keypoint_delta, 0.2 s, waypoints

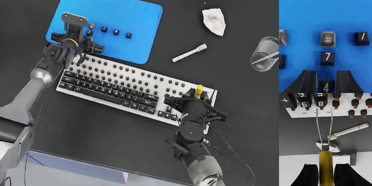R 157 875 338, 24 59 77, -96 0 29, 13. L -173 960 562, 18 72 67, 96 3 -29, 16. Camera 990, 0 93 36, 100 0 0

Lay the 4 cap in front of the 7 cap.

R500500500487500504513500496 L505496506494481518524483509
